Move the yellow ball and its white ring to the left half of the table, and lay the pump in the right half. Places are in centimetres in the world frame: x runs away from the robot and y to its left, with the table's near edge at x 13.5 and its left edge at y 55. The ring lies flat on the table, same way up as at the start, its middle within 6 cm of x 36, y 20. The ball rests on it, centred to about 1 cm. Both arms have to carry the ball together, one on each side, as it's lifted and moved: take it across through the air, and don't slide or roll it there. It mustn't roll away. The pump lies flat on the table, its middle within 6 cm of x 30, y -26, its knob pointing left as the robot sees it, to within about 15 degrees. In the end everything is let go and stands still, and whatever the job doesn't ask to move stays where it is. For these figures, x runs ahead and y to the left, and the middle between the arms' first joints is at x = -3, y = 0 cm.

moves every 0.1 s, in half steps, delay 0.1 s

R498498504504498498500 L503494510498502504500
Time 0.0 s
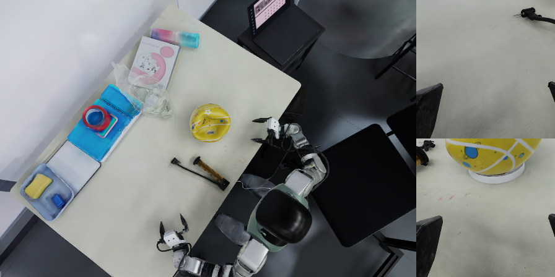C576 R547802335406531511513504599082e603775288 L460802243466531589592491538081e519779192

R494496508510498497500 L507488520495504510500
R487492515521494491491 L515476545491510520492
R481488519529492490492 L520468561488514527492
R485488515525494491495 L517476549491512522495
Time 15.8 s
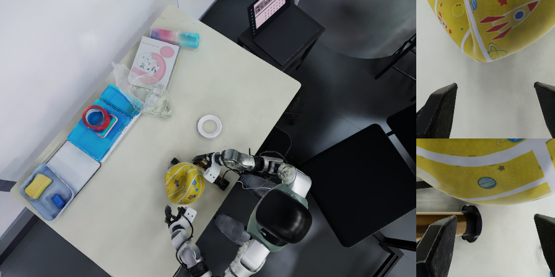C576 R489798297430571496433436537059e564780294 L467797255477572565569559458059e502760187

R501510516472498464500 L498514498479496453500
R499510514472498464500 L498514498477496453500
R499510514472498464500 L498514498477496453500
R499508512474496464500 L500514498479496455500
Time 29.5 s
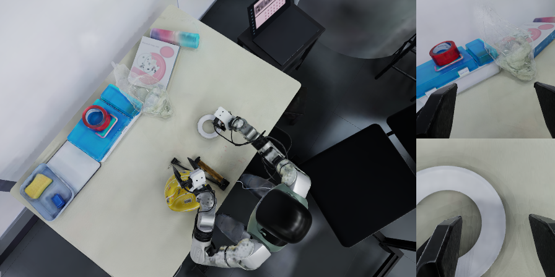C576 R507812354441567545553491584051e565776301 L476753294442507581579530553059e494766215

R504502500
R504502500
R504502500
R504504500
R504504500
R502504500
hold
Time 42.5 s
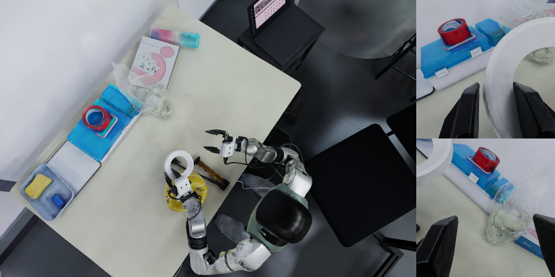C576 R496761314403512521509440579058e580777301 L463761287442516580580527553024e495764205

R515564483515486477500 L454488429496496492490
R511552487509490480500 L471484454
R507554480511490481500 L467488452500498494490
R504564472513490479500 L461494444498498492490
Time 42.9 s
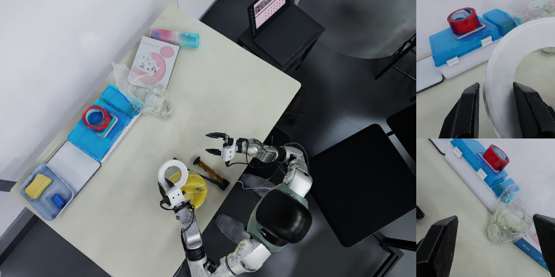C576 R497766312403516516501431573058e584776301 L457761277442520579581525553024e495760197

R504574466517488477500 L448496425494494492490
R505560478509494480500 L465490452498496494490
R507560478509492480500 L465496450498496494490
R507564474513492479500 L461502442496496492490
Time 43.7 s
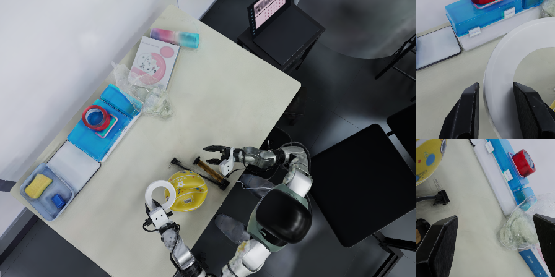C576 R496778302404525508484419556058e585775302 L445764259442532575582520555024e499754188

R506568470519490477500 L450506423492492492490
R507556478513494481500 L463502444496494496490
R507560480513494481500 L463510446494494494490
R505562482517492479500 L459518440492494492490
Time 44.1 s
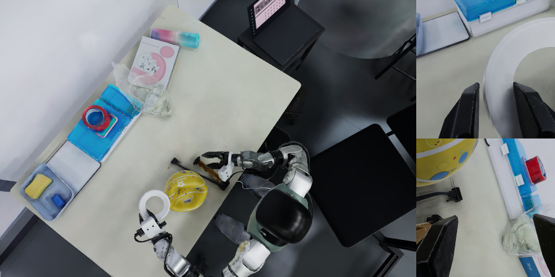C576 R495783297405530505475414546058e583775303 L439767250443537573582516555024e499751186

R503566480519490477500 L454524431488492491490
R505564482519490475500 L459542440487490489490
R505564486519490475500 L463556450485490489490
R505560488517492477500 L466566458485490487490
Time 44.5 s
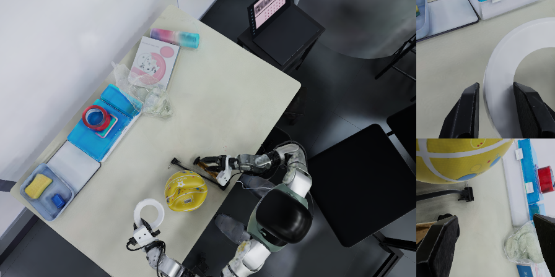C576 R494789293407536502466411531058e581774304 L432774241443545569581513558024e498752188

R506554492513494479500 L474576462485492487490
R508548492509498482500 L478582467485492487490
R510542497507498484500 L482586471485492487490
R512536501503502486500 L489584477487492489490
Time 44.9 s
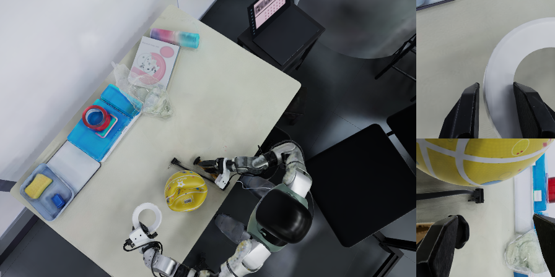C576 R493794291409540500461411522058e579774305 L428788239445554564580510560024e496756193

R512530503501502488500 L497586480487492489490
R512526505499504490500 L503582486488494491490
R512524505499504490500 L514574497490494495490
R512524505499504490500 L524568505490496497490
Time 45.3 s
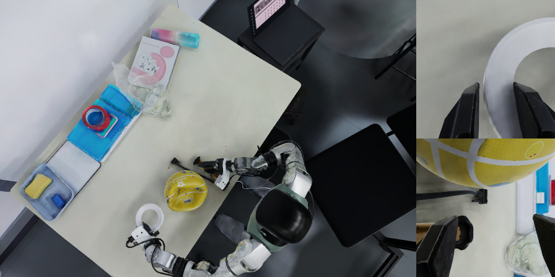C576 R493795291409541500460411521058e578774305 L429803239447561559578508562024e496762198

R512522505499504490500 L520546507494496500490
R510520505498504492500 L523528515
R508514502500504494500 L527518514
R504508502 L531514520
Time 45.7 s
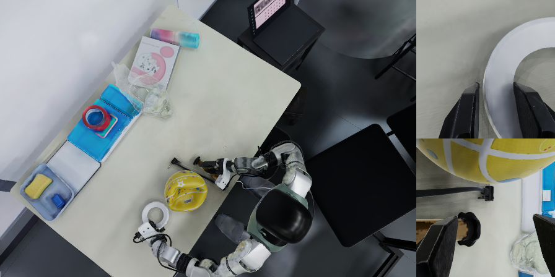C576 R494797292411545502457413522058e579774305 L435810241447563556578510562024e498765198

L521506517
L515506513
L512508507
L512510507
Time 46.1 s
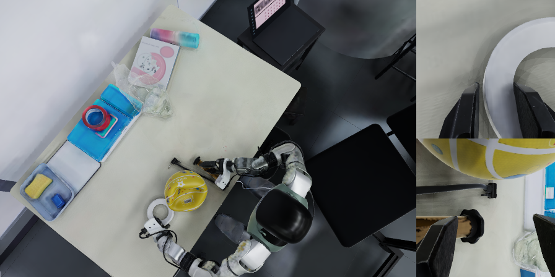C576 R494798292411545502456413522058e579774304 L438812245447563557578510562024e500767197

L510510503
L510510503
L506506500
L504508498
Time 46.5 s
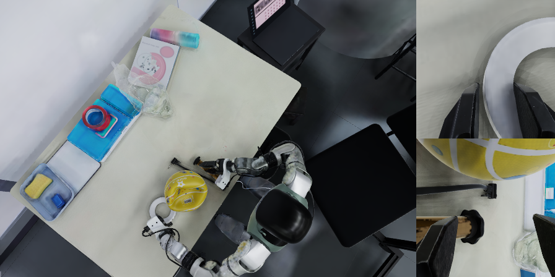C576 R494798292411545502456413522058e579774304 L440813246446563557578510562024e501768197

L502512496
L500510494
L498508492
L498504492
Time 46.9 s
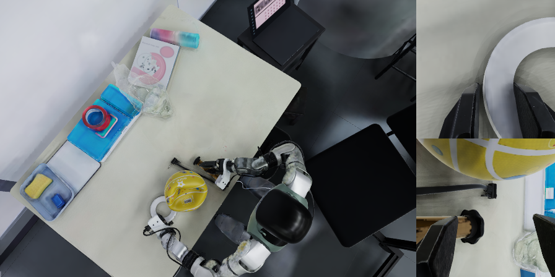C576 R494798292411545502456413522058e579774304 L440814247446562557577509563024e501769197

L498504492
L500504492
L501504490
L500504492
L500504494
L500504494
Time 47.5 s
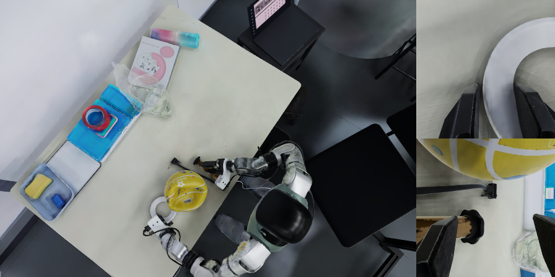C576 R494798292411545502456413522058e579774304 L440814246446562557577509563024e501769197

L500504494
L500504496
L500504496
L500504496
L500504496
L500504496
L502504496
L502504496
L502504498
L502502498
L502502498
L502502498
L502500498498502500514
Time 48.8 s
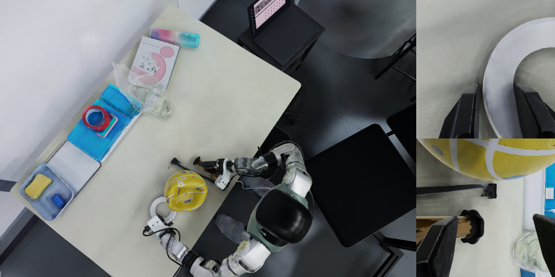C576 R494798292411545502456413522058e579774304 L440814246446562557577510563024e501768197

L502496498498502500512
L504482496496508506520
L510466499497512510512
L514450501495520520509
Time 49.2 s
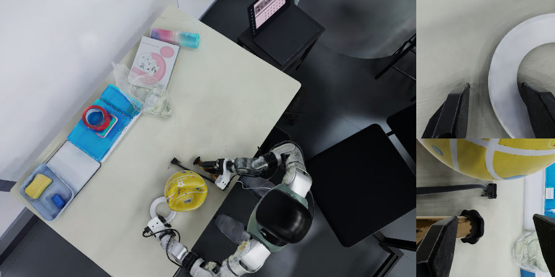C576 R494798292411545502456413522058e579774304 L441814243447565555579514560045e501767195

L512436509496524528500
L511432517496530534505
L515436521496534538500
L519442521496534540506
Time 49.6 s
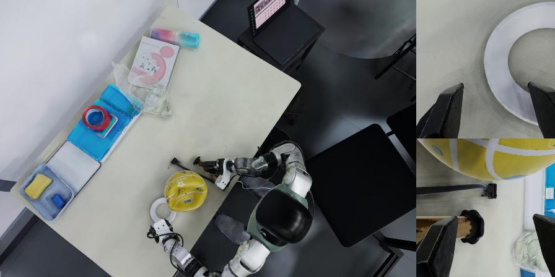C576 R494798292411545502456413522058e579774304 L446808241446562557583530547050e503763188

L521444521496534540500
L521444521496536540506
L521444519494536538500
L521446519494536538505
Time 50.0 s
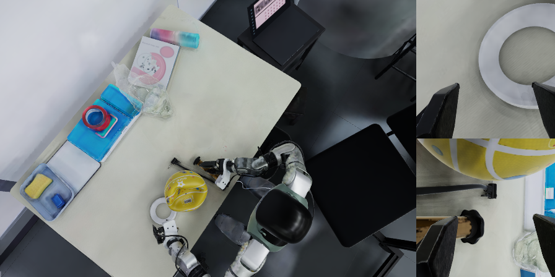C576 R494798292411545502456413522058e579774304 L451803241446556562583549527057e505758183

L523448519496536538500
L525454521496536538500
L527458522496536538500
L529464524494534538500
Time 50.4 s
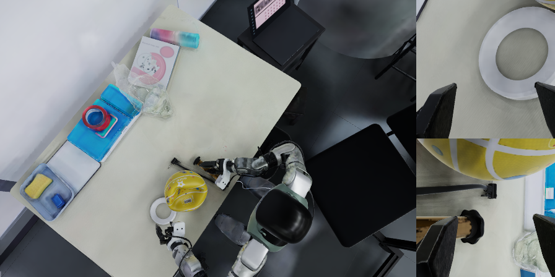C576 R494798292411545502456413522058e579774304 L457799241447551568575566508060e507753180

L533470524494534538500
L535476524492534536500
L533480522494532532500
L525480519497526524500
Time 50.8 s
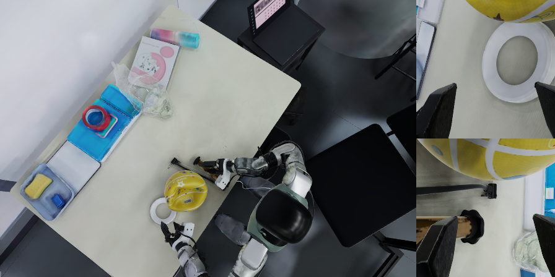C576 R494798292411545502456413522058e579774304 L463798242450547573559580490060e507750179

L521484517497522518500
L519484515497520518500
L521486515497520518500
L519488513499518514500
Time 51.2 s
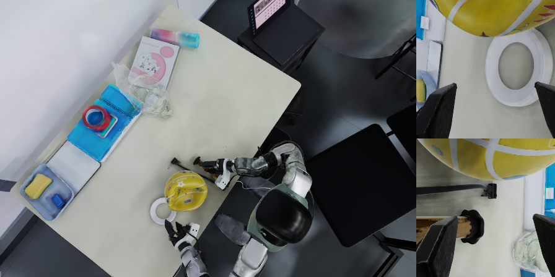C576 R494798292411545502456413522058e579774304 L467797243452545576549585481060e507748178

L515488513499516512500
L515488513499514510500
L511488513502510508500
L507490510502506504500
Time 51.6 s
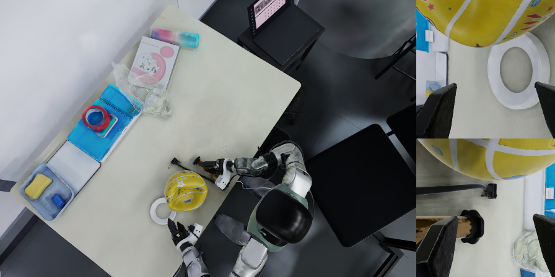C576 R494798292411545502456413522058e579774304 L469797243455544578542587475060e507747178

L504492508
L506492508
L504492508
L503492510504504498500
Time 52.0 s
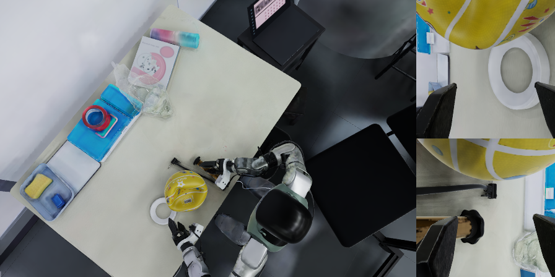C576 R494798292411545502456413522058e579774304 L469797243455544578541588475060e507747178

L504492508
L500494506
L498496502
hold
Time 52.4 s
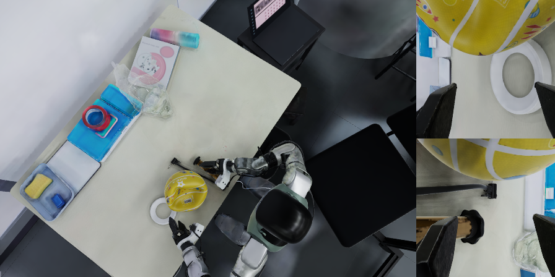C576 R494798292411545502456413522058e579774304 L470796244456543579541588475060e507747178

hold
hold
R490504495 L495504510
R478508493 L493506520
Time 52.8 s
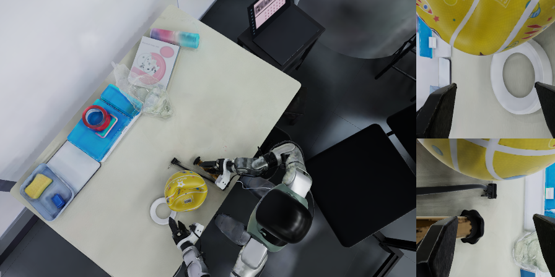C576 R494798291411545502456413522058e577775304 L469796244456542579541588475060e507748179

R460514492 L488516535
R450520491 L488526541
R455520487 L492526540
R465518486 L498524532
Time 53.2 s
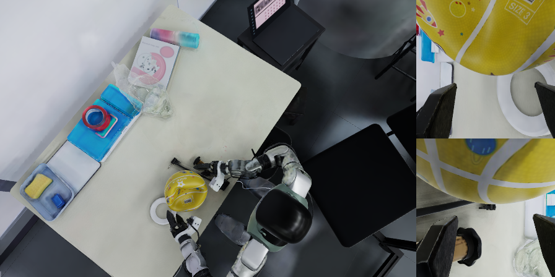C576 R486800289411545502456413523058e572777302 L467798252456541580541588478060e506754181

R477510485 L509516525
R483504483 L513508523
R489502481 L519504519
R491500477 L523502521
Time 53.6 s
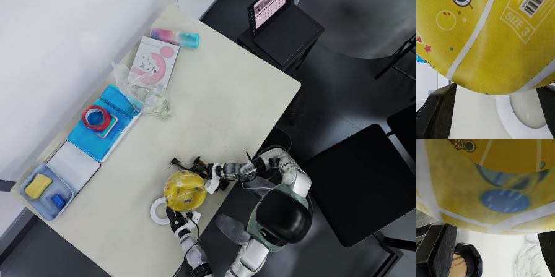C576 R483801287411545504457413523058e567778300 L466800255453543577542588476060e505758183

R493500480 L523500521502506500500
R495502480498494500500 L523498521504508498500
R495490484498492500500 L521486521504510498500
R493480484498492500500 L521476521504510498500
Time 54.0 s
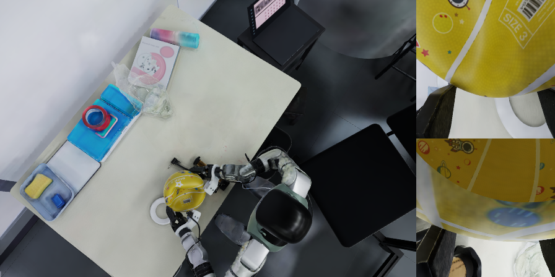C576 R483801287411545505457413523058e566778300 L466800255452544576541588476060e505758183

R493460484498494500500 L521456521506510498500
R491438483498494504500 L519438523508508498500
R491434485500494506500 L517436523508508498500
R493442486500494506500 L515444525510508501500
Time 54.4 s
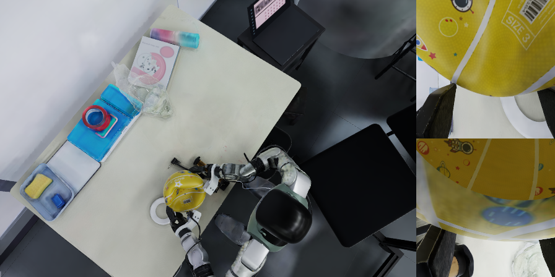C576 R483795287412548504454414523058e565777301 L467794255453545576542587474060e505755182

R493464486500494506500 L515464521508508500500
R493476486500494506500 L515474521510508501500
R491482485500494506500 L515480519508508500500
R491484485500494506500 L513482519508508500500
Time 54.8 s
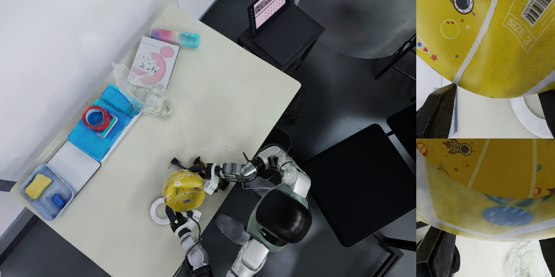C576 R483793287412548504454414523058e564776302 L467792255453546576542587474060e505752181

R493484488500494506500 L513482521508508500500
R493484488500494506500 L513484521508508500500
R493486486500494504500 L513486519508508500500
R495490486500494504500 L513488517506506500500
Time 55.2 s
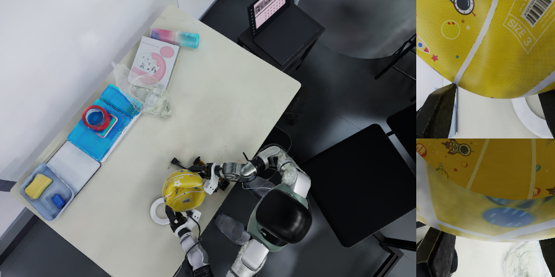C576 R483792287412547504455414523058e564776302 L467791255453545576542587474060e505752181

R495492486500494502500 L513490515506506500500
R495492486500494502500 L513490515506506500500
R497492486 L513490515506506500500
R497494486 L513490515506506500500
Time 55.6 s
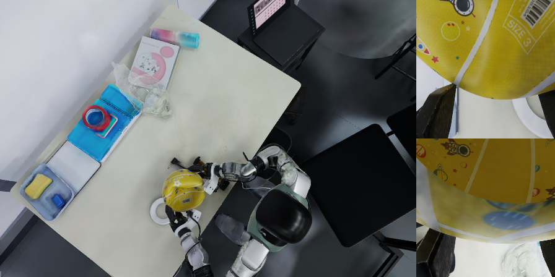C576 R482792287412547504455413523058e564776302 L467791255453545576542587474060e505752181

R497494486 L513490515506506500500
R497494486 L513492515506508500500
R497494486 L511492515506508500500
R485492477498494506500 L502488504506506502500
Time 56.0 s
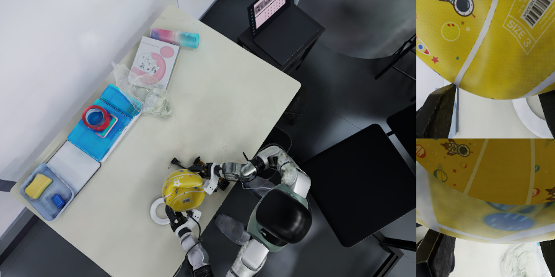C576 R483792287412547504455413523058e563776301 L467791255453545576542587474061e505752181

R472492468500492508500 L492484496506502504500
R451490453499488510500 L473482476506498506500
R437490442502484508500 L462484466506496506500
R445494445500486506500 L466486470506498504500
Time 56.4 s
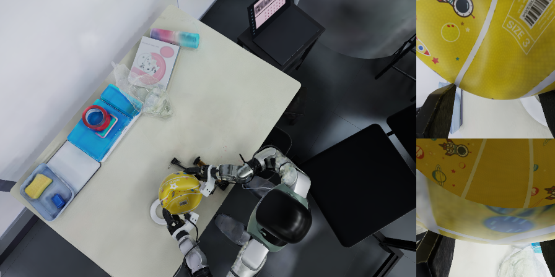C576 R476790282410543502458412521058e559775299 L462789250449543575539589476061e505750180

R443500445500486506500 L464490470506498504500
R439502442500486506500 L460492464506498504500
R439502440500484506500 L458492464506498504500
R439504438500484506500 L458496462506498504500
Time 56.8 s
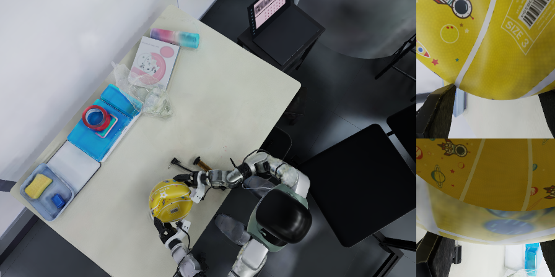C576 R466790275409540498460410518058e549774294 L454789243445541572538590478061e505749180

R435508438500484506500 L456498459506496504500
R447506445500486506500 L464498468506496504500
R461514454498488502500 L475506481
R470520462498490502500 L481514489506502502500
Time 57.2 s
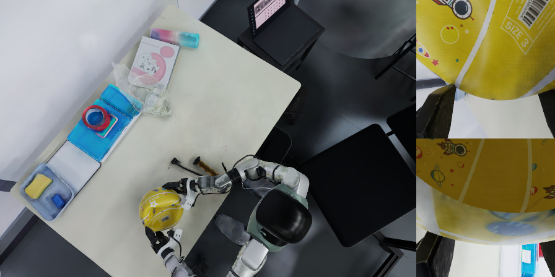C576 R457792269408538494462409515059e542771288 L446791235441540570537591480061e505751181

R480526469498492500500 L488520495
R491530475498492500500 L500524502
R497526480498494502500 L504522508
R499524482498494502500 L503520510
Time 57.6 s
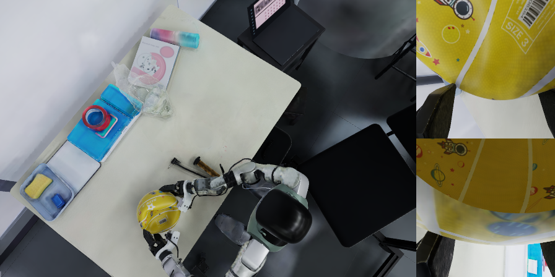C576 R454797267408538492461409515059e540770285 L445796234440539570537591481061e504754182

R499520480498494502500 L505518510
R501518478498494500500 L506514508
R501510478498494500500 L504508508
R501506478498494498500 L505504510
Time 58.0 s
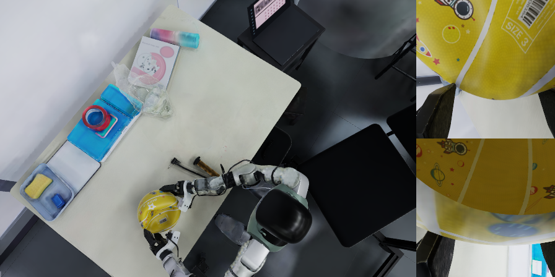C576 R454800268407537493463408515059e539770283 L444798234440538571536592482061e504757183

R501506478496494498500 L508504508
R501504478496494498500 L508504508
R503506482496494498500 L506504504
R505506486498494498500 L504506500
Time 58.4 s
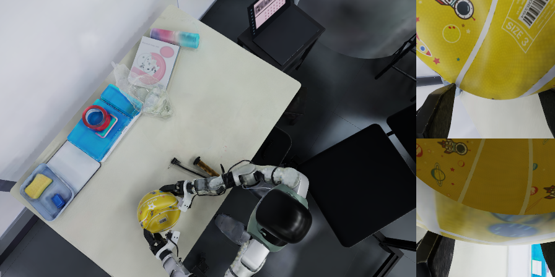C576 R454800268407536492463408515059e539770284 L444798234440537571535592482061e504757184

R508506496498494498500 L500508492
R510508505498496498500 L497510484
R519504519 L494508464
R526500534 L489504445
